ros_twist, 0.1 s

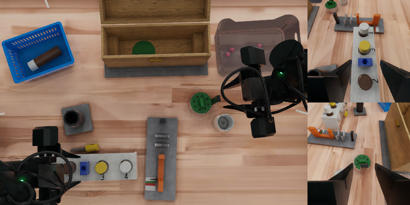R 91 -162 120, -7 72 -69, 99 11 1, 35. L -66 176 114, 2 -67 -74, -100 -3 0, 49. Camera 2 1 858, 11 0 -99, 0 -100 0

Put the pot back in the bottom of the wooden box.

right_twist: {linear: {x: 0.001, y: 0.001, z: -0.004}, angular: {x: 0.02, y: 0.01, z: 0.03}}
right_gripper: {position: 0.034}
left_twist: {linear: {x: 0.000, y: 0.000, z: 0.000}, angular: {x: 0.00, y: 0.00, z: 0.00}}
left_gripper: {position: 0.050}
